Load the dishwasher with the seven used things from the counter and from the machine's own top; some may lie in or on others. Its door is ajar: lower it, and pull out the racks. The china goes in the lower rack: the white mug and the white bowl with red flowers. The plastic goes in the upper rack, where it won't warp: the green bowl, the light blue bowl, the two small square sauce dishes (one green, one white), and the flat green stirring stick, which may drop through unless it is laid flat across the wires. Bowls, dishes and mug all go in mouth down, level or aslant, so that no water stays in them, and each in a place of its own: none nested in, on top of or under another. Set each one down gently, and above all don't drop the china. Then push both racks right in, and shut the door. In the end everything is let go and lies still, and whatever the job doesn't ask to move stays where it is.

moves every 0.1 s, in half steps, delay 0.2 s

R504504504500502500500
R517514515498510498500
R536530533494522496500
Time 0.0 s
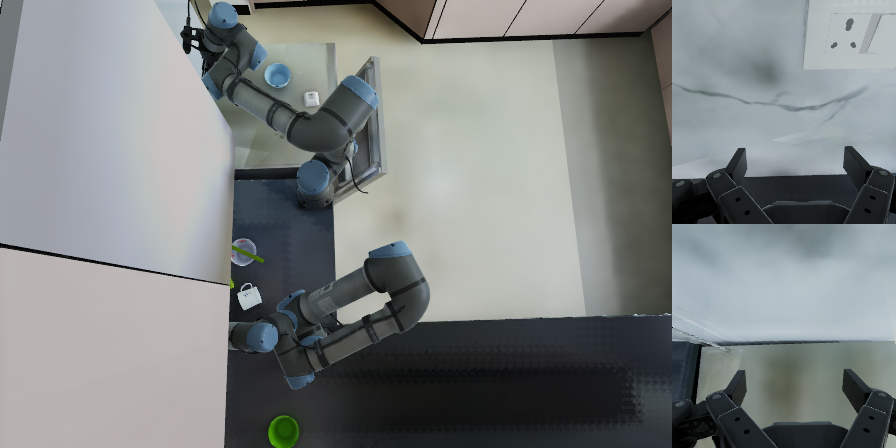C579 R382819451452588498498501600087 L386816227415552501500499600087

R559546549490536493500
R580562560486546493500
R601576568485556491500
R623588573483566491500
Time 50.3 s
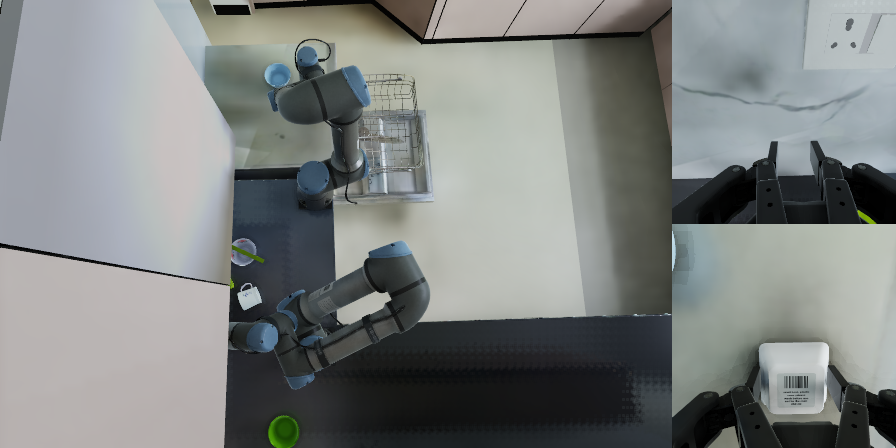C579 R473897466499600500599501513063 L386816227415552501500499600032

hold
R502506500
R502508494
R502506496
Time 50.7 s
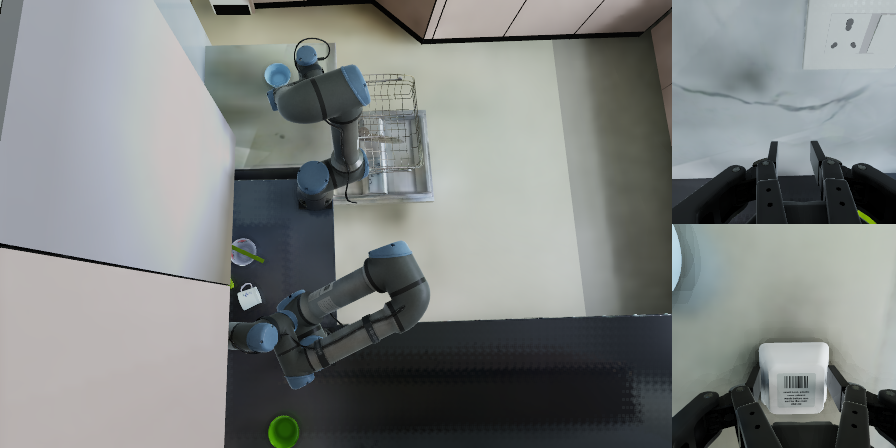C579 R473897467498600501599501513063 L386816227415552501500499600032

R500504496
R500506498
R500504498
R500506498
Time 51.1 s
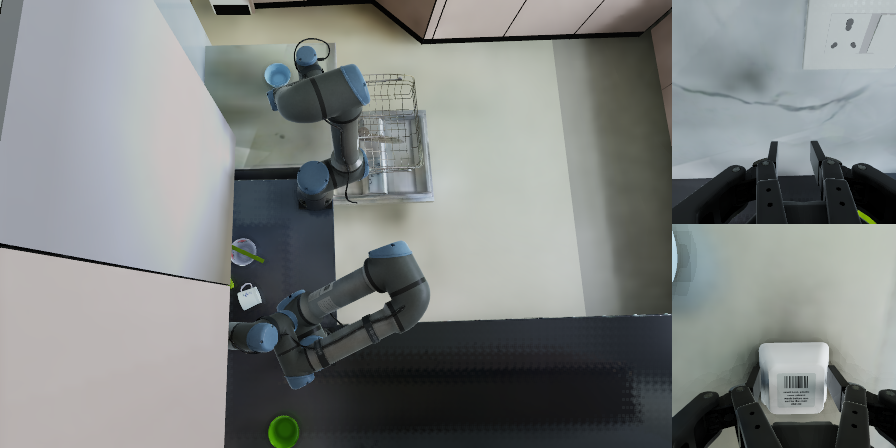C579 R473898467499600501599501513063 L386816227415552501500499600032

R500506498
R500504496
R500506498
R500504498
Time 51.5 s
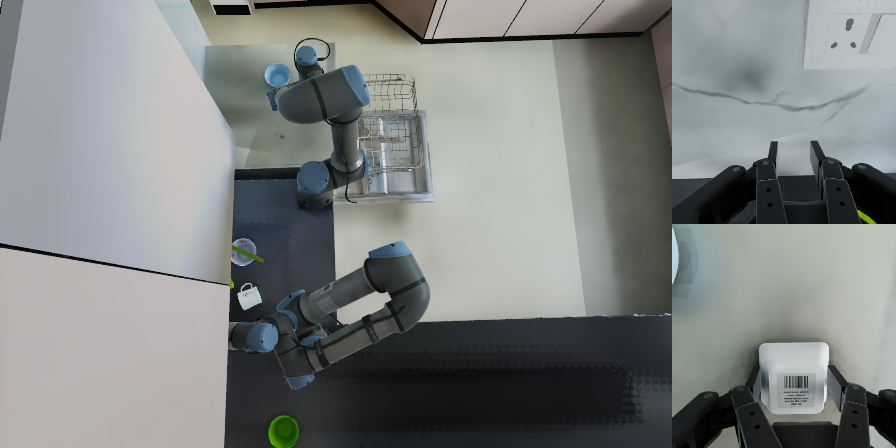C579 R473897467499600501599501513063 L386816227415552501500499600032

hold
R500504502
R500504500
hold
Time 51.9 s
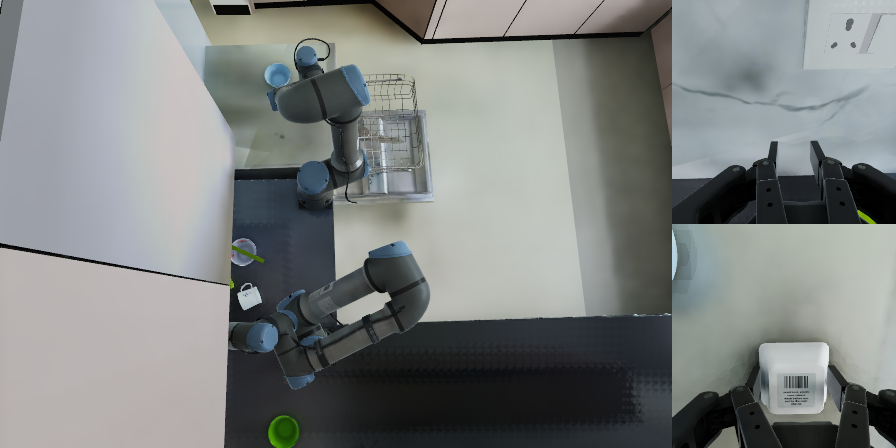C579 R473898467499600501599501513063 L386816227415552501500499600032

R500502504
R500504502
R502508498
R502506498
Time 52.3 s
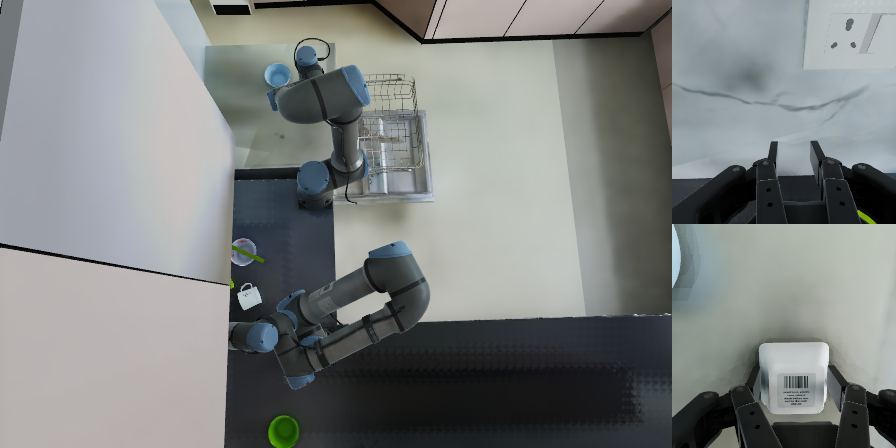C579 R473897467499600501599501513063 L386816227415552501500499600032

hold
R500508500
hold
hold
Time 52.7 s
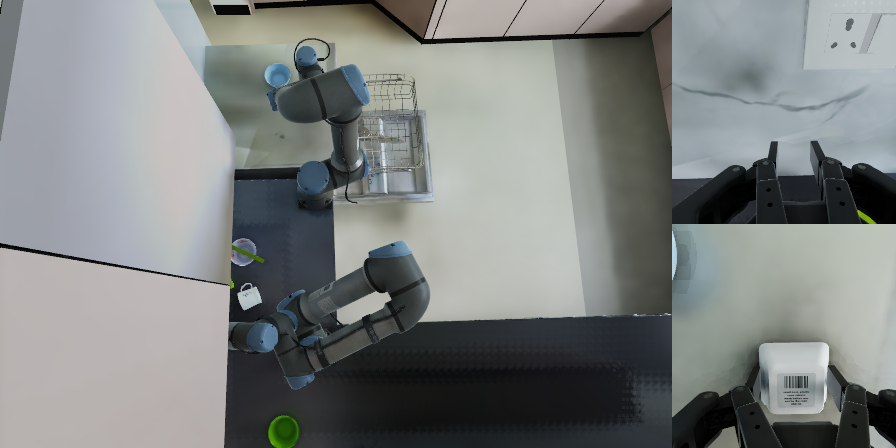C579 R473898467499600501599501513063 L386816227415552501500499600032

hold
R500508500
R500508500
R500506500
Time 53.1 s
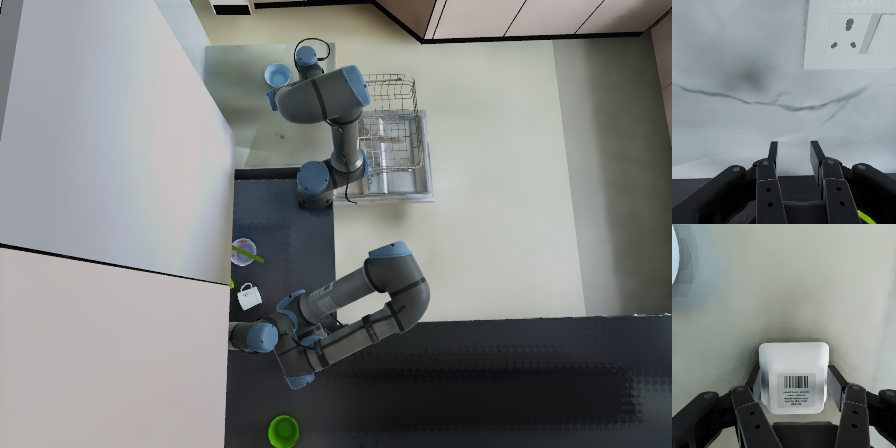C579 R473897467499600501599501513063 L386816227415552501500499600032

hold
R500508500
hold
R500506500
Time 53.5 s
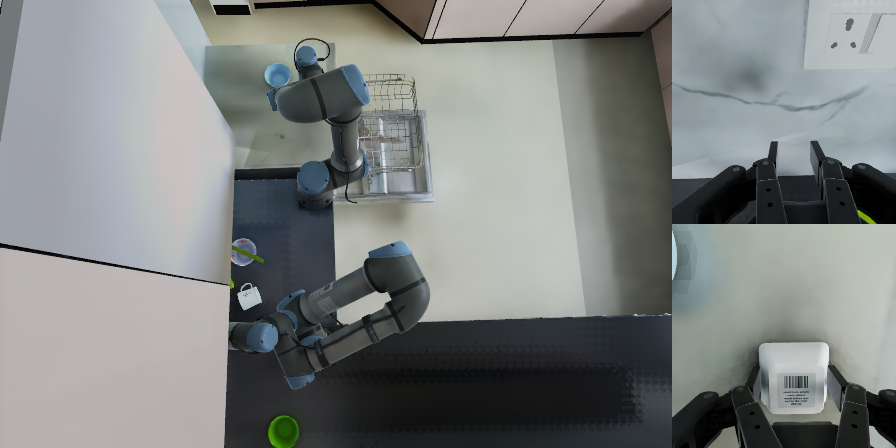C579 R473897467499600501599501513063 L386816227415552501500499600032

R500506500
R500506500
R500504498
R500504500
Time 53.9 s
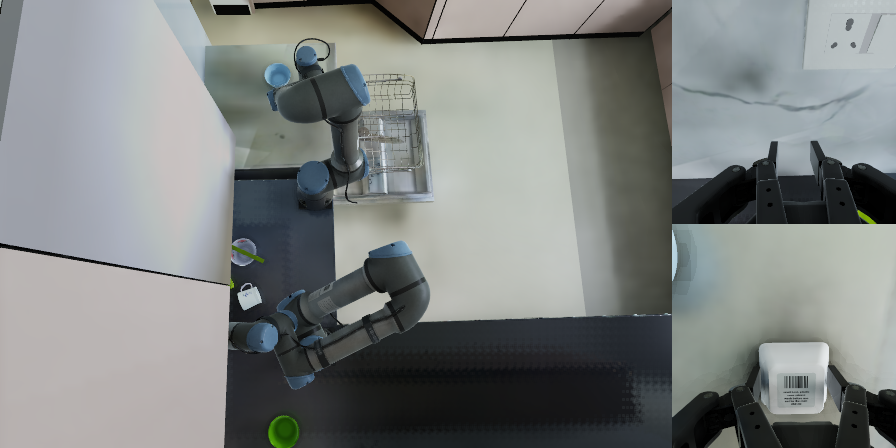C579 R473898467499600501599501513063 L386816227415552501500499600032

R500504502
R500504500
R500506504
R500504500
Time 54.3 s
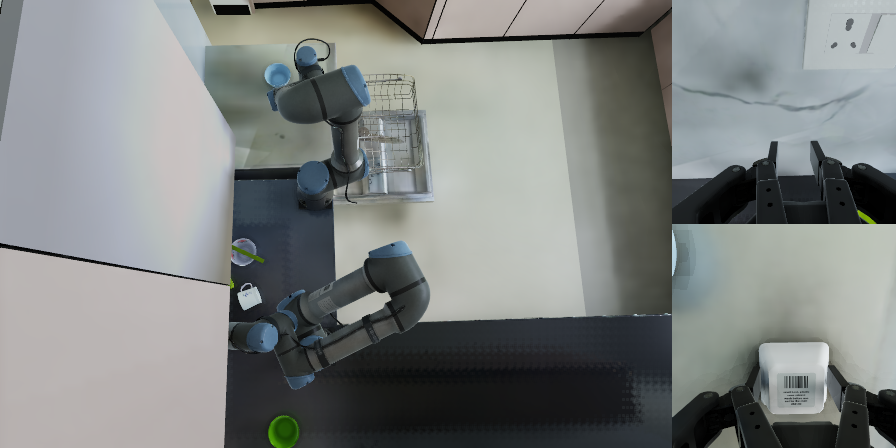C579 R473897466499600500599501513063 L386816227415552501500499600032

hold
R498504504
R500506504
R500506504
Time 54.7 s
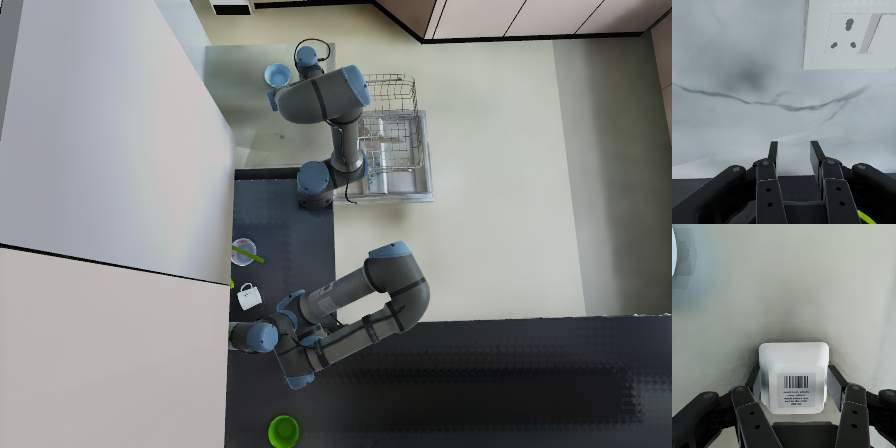C579 R473897466499600500599501513063 L386816227415552501500499600032

hold
R500506500
R500508500
R500506500
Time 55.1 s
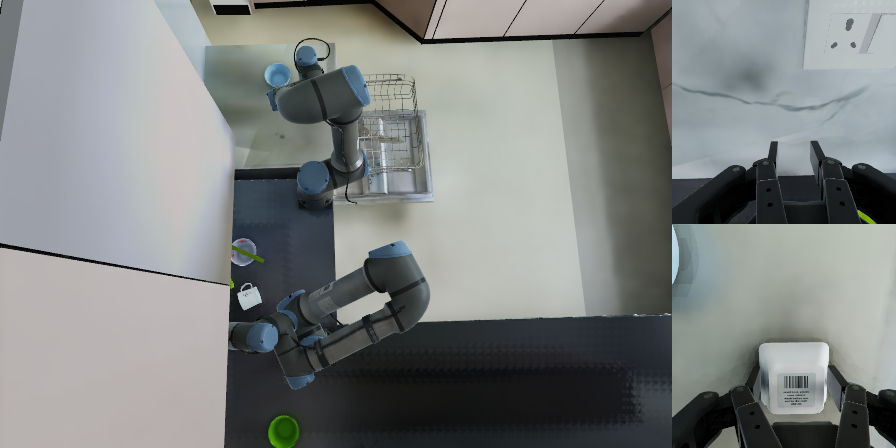C579 R473897467499600501599501513063 L386816227415552501500499600032

R500504498
R500506500
hold
R500506498
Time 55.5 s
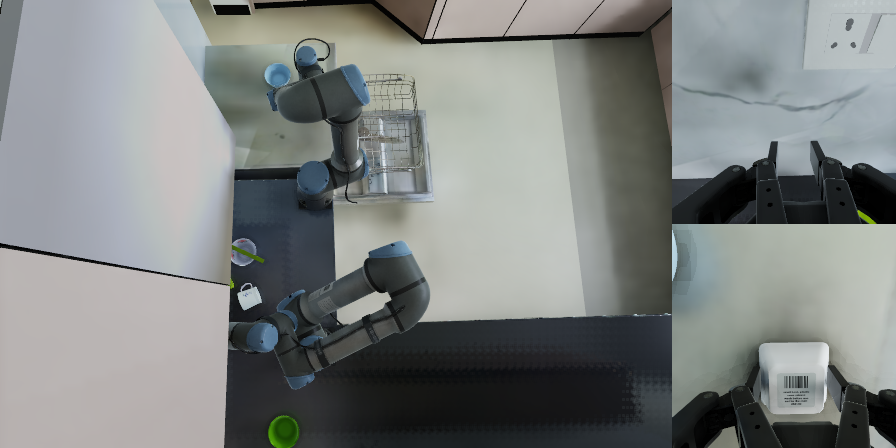C579 R473897467499600501599501513063 L386816227415552501500499600032

R500508500
R500506500
hold
hold
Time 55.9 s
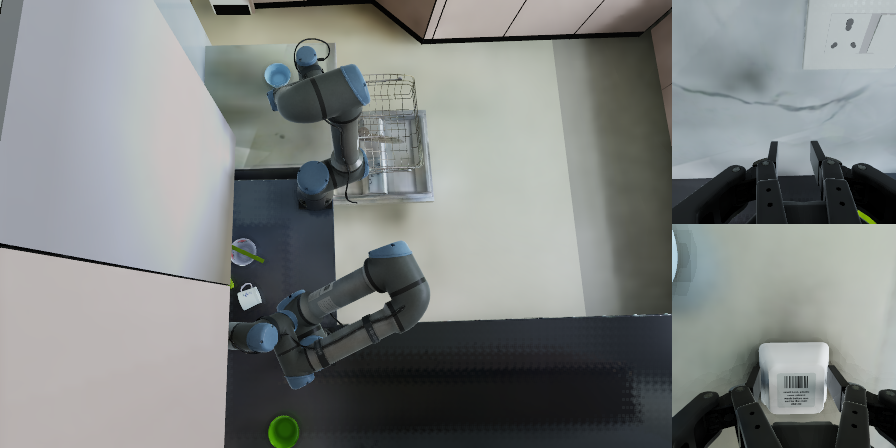C579 R473898467499600501599501513063 L386816227415552501500499600032

R500508502
R500508504
R500500502
R500500500
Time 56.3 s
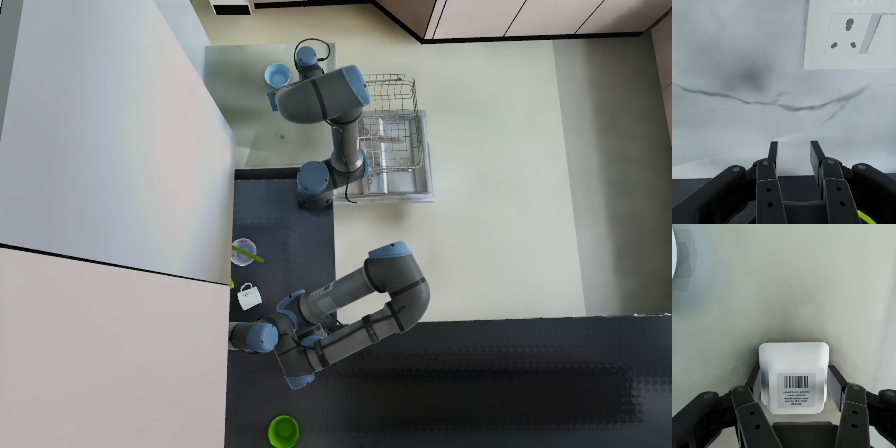C579 R473897467499600501599501513063 L386816227415552501500499600032

R500500500
hold
hold
hold
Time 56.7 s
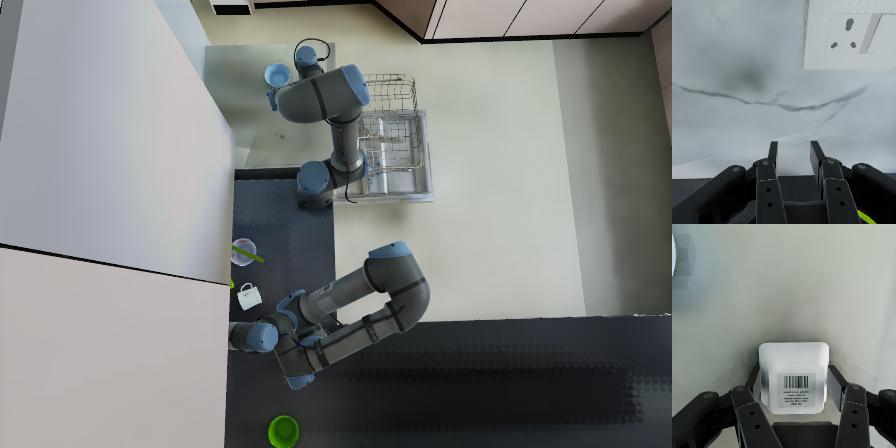C579 R473897467499600501599501513063 L386816227415552501500499600032

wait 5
R500494500
R500490500
R500480500
R500472502
R500472504
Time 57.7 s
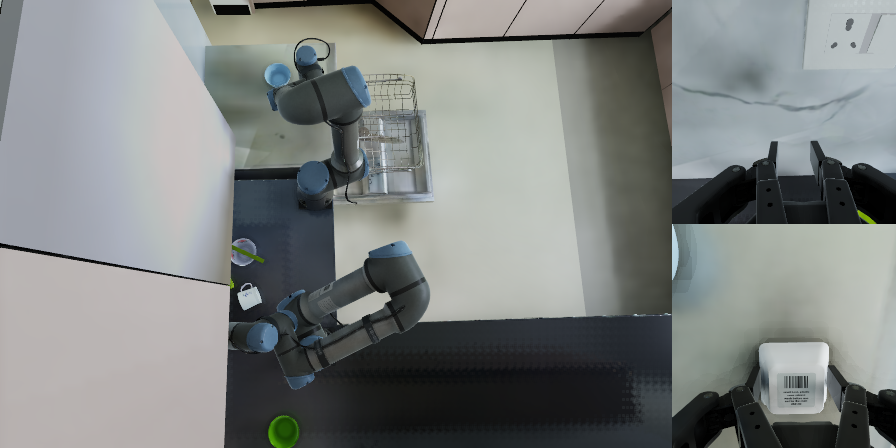C579 R473896466499600500599501513063 L386816227415552501500499600032

R498470504
R500470502
R500464502
R500466502
